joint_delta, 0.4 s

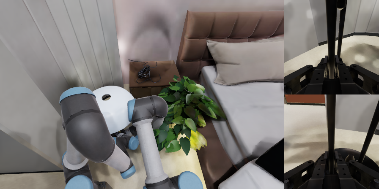R joints -167 -23 110 -158 -23 -109, 385 208 61, -33 87 -37, 94 34 -2, 12. L joints -243 -69 148 -130 -40 -135, 382 211 237, 51 70 -50, 80 -60 -2, 12. Camera -105 -23 1187, 68 -3 -73, -4 -100 0

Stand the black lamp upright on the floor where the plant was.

R500494499500511501488 L494413499588498490488
